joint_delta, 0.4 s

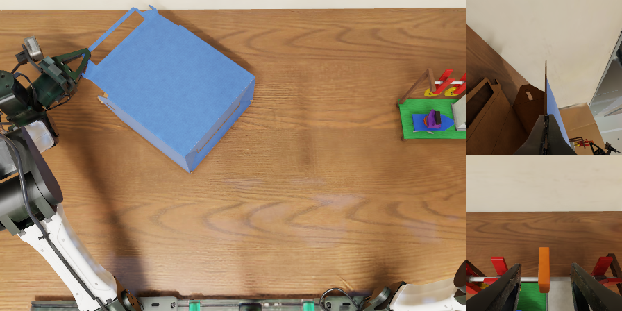R joints -40 98 71 -4 -36 -19, 433 -490 223, 90 0 -43, 0 -100 -1, 42. L joints 27 133 77 54 66 -70, 538 360 142, 78 -62 -2, -17 -25 95, 3. Camera 53 36 883, 32 0 -95, 0 -100 0

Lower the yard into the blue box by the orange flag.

R500500500500500500501 L482419469474491717497
